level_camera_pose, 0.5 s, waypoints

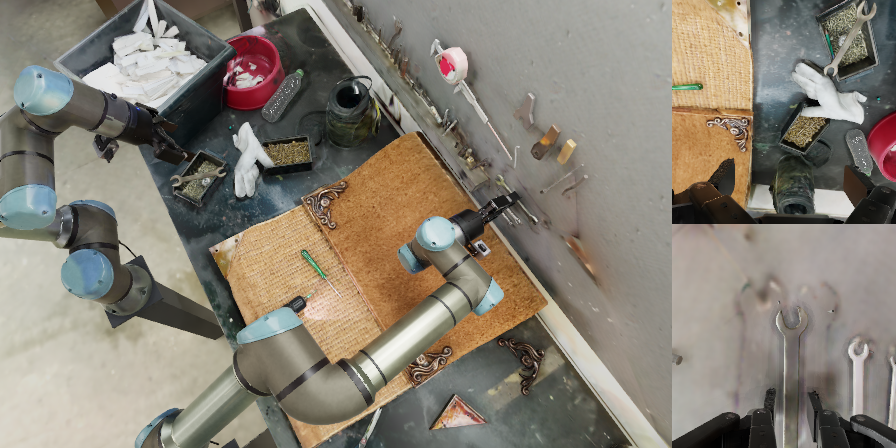R 444 931 418, 87 0 50, 1 100 -2, 28. L -346 788 496, 41 88 25, -55 3 83, 88. Camera 1210, 0 93 35, 100 0 0
R611733354587500550501600498028 L413697374541588525445503583088

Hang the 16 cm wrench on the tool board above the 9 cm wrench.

R611733354587500550501600498000
